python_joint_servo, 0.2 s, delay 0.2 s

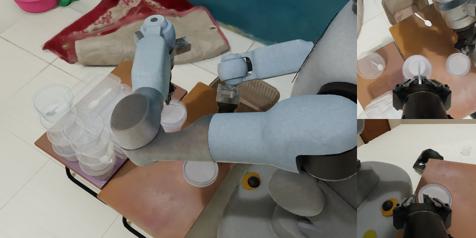R joints -46 60 -15 89 -8 -4 -69, 248 31 61, -29 68 -67, 94 33 -7, 21. L joints -10 -73 56 -75 12 28 78, 478 -13 157, -4 -6 -100, -86 51 0, 8. Camera 16 616 1143, 32 -49 -81, -83 -56 0
right.servo_j([-0.804, 1.046, -0.266, 1.550, -0.145, -0.076, -1.202])
right.gripper.move(0.021)
left.servo_j([-0.177, -1.280, 0.976, -1.303, 0.204, 0.490, 1.359])
left.gripper.move(0.008)

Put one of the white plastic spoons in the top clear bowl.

left.servo_j([-0.125, -1.318, 0.998, -1.219, 0.217, 0.455, 1.293])
left.gripper.move(0.003)
